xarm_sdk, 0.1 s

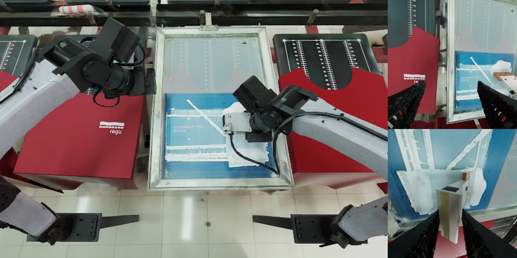R 291 -171 94, 22 0 -98, 98 2 22, 40. L 374 164 194, 37 -14 -92, 2 -99 16, 93. Camera 49 2 714, 36 1 -93, 1 -100 -1
right.set_servo_cartesian([291.1, -171.4, 94.1, 167.4, 0.3, 91.2])
right.set_gripper_position(358)
left.set_servo_cartesian([373.8, 164.2, 193.6, 170.1, -21.1, 4.6])
left.set_gripper_position(843)

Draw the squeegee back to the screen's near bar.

right.set_servo_cartesian([248.0, -172.3, 99.2, 159.1, 0.5, 90.7])
right.set_gripper_position(0)
left.set_servo_cartesian([373.5, 164.3, 193.4, 170.1, -21.1, 4.6])
left.set_gripper_position(850)
